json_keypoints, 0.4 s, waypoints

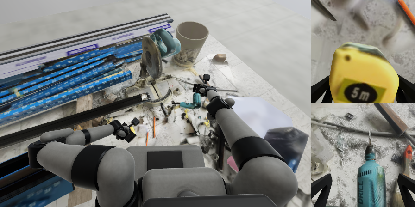R 623 -317 164, 65 -13 -75, -20 -98 0, 89. L 288 228 92, 13 -13 -98, -73 -68 -1, 75. Camera 57 79 946, 48 -4 -88, -2 -100 3
{"right": {"points": [545.0, -300.8, 253.2, 634.0, -263.2, 163.6, 612.6, -369.9, 163.6]}, "left": {"points": [272.2, 243.5, 209.9, 253.4, 195.6, 91.6, 322.6, 260.3, 92.3]}}

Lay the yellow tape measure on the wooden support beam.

{"right": {"points": [538.8, -301.3, 243.8, 625.5, -262.5, 152.2, 603.9, -370.3, 152.0]}, "left": {"points": [273.9, 241.2, 215.8, 270.1, 204.9, 98.2, 310.0, 242.0, 98.1]}}
